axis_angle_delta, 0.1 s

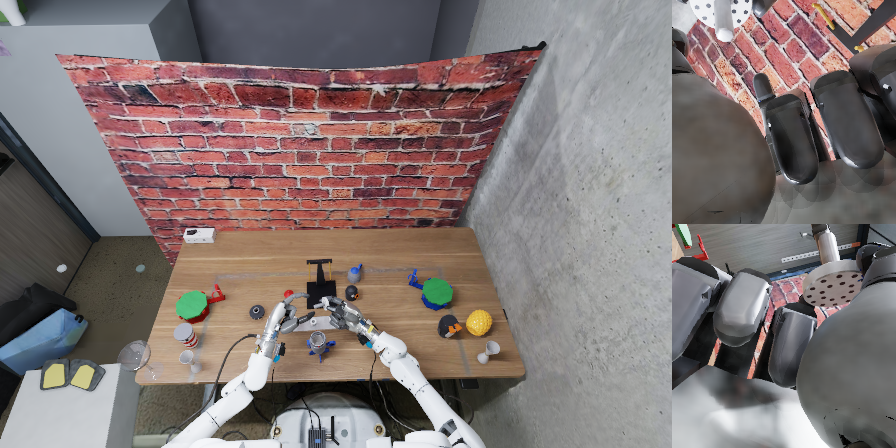R 493 -7 242, -18 87 47, -73 -43 53, 42, tips -68 -139 230, -66 -195 230, -30 -140 134, -6 -137 139, 10 -146 127. L 482 52 262, 29 -95 -14, 95 30 -3, 56, tips -65 138 220, -65 206 220, -28 153 120, -7 157 116, 12 162 110. Camera -71 -41 1339, 65 0 -76, -2 -100 -1

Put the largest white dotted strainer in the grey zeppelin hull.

right position: -0.7 -2.2 -0.1; rotation: 0.72 0.63 -0.30 14.9; gripper: 0.0; middle: 0.0 0.0 0.0
left position: 0.0 0.0 0.0; gripper: 5.9; thumb: 0.0 0.0 0.0; index: 0.0 0.0 0.0; middle: 0.0 0.0 0.0
